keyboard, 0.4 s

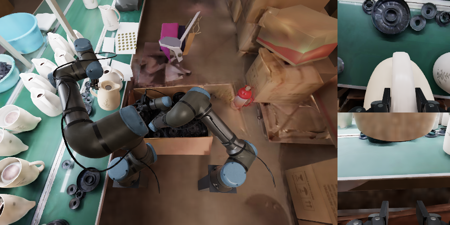R -296 1080 615, -93 36 5, 7 2 100, 40. L -457 806 619, -19 98 -1, -7 0 100, 35. Camera 1088, -1 88 47, 100 1 0

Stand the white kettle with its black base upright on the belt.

R> d33 r25 w1 k8 e10 l8 x1 L> a98 r25 s38 i1 q7 x34
